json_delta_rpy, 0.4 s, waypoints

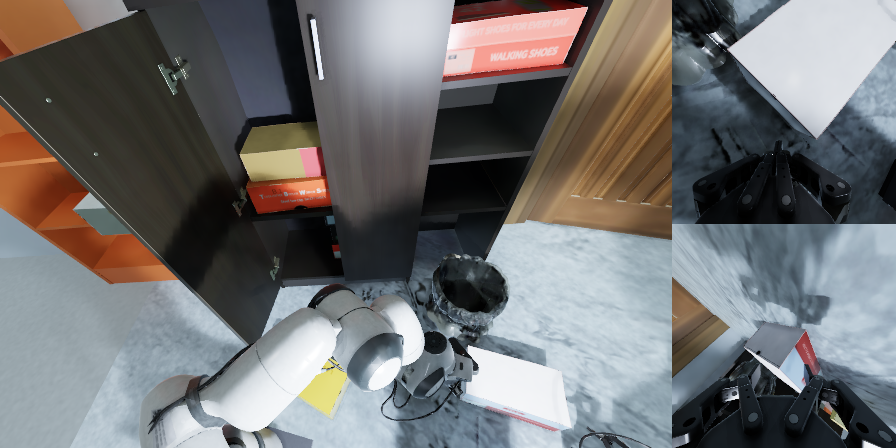R 271 -563 113, 71 48 -51, -70 46 -55, 73. L 347 -204 77, -3 -29 -96, -77 -61 20, 0. Camera 48 2 1218, 64 25 -73, 24 -96 -12

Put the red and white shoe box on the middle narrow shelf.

{"right": {"position": {"x": 11.6, "y": -6.6, "z": -38.8}, "rotation": {"roll": -1.0, "pitch": -3.1, "yaw": -0.4}}, "left": {"position": {"x": 0.6, "y": -0.2, "z": 0.5}, "rotation": {"roll": -0.4, "pitch": 0.1, "yaw": -0.1}}}
